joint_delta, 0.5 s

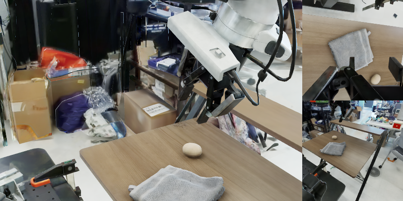R joints -8 17 -8 -112 23 111 -35, 534 -61 288, -18 40 -90, -10 90 42, 58. Camera 142 -596 592, 45 80 -40, 87 -49 0

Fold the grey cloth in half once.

R431718530706573426371499
